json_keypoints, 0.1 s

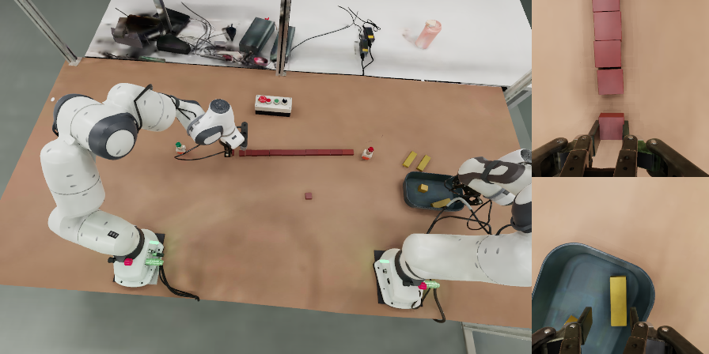R 298 -764 96, 0 0 -100, -93 -36 0, 48. L 460 211 21, 0 0 -100, -100 -8 0, 28. Camera -141 14 1178, 39 1 -92, 8 -100 2
{"right": {"points": [298.5, -764.0, 215.9, 329.8, -752.0, 95.8, 266.8, -776.2, 96.0]}, "left": {"points": [460.5, 210.9, 141.3, 436.3, 209.2, 21.4, 483.9, 213.1, 21.2]}}

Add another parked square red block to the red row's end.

{"right": {"points": [298.3, -764.2, 215.9, 329.7, -752.1, 95.8, 266.6, -776.3, 95.9]}, "left": {"points": [462.4, 210.2, 142.0, 451.5, 209.5, 22.1, 471.7, 211.3, 21.9]}}
